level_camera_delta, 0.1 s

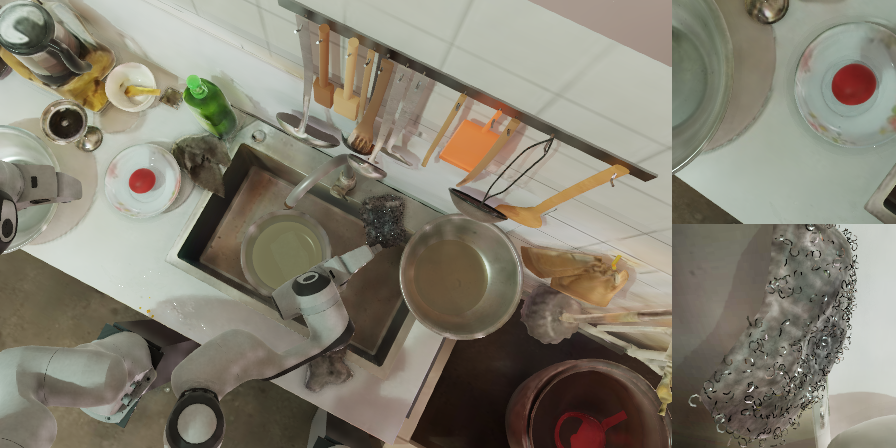R 98 1418 132, 82 30 49, 25 -95 17, 77. L -594 1107 210, 0 100 0, 99 0 14, 77. Camera 1629, 0 99 15, 100 0 0

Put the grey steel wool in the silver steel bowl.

R488503544507489495501 L500500500500500500501
